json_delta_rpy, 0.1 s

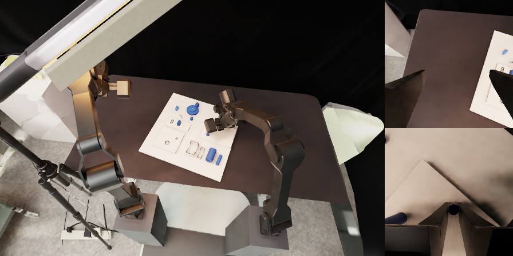R 409 -57 38, 33 18 -93, 42 -91 -3, 9. L 335 378 284, 58 7 -81, 12 -99 0, 79. Camera -165 42 848, 56 3 -83, 11 -99 3

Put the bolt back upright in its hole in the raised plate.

{"right": {"grip": 0.27}, "left": {"grip": 0.93}}
